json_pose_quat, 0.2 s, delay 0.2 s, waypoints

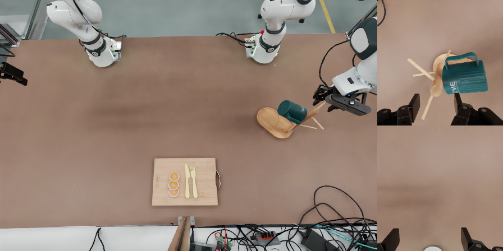R 499 -563 496, -10 -1 -100, 1 -100 1, 90. L 532 574 338, -1 -1 -100, -48 -87 2, 57. Camera 869 34 1040, -35 -1 -94, 2 100 -2
{"right": {"position": [0.499, -0.563, 0.496], "rotation": [0.003, 0.999, 0.003, -0.048], "gripper": 0.090}, "left": {"position": [0.532, 0.574, 0.338], "rotation": [0.008, 0.968, -0.250, -0.002], "gripper": 0.057}}

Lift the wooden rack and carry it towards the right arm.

{"left": {"position": [0.533, 0.580, 0.338], "rotation": [0.000, 0.968, -0.252, 0.000], "gripper": 0.056}}
